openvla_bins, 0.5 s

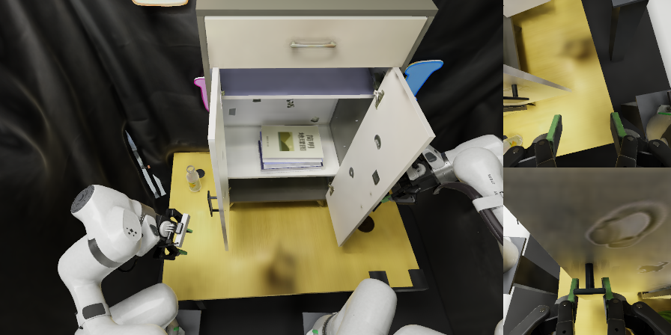R 434 90 1011, -70 45 55, -10 -83 55, 32. L -195 220 902, 48 45 76, -16 89 -43, 61. Camera 1443, 3 -54 -84

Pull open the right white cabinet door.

130 127 127 129 128 129 167 157 136 140 131 105 132 255
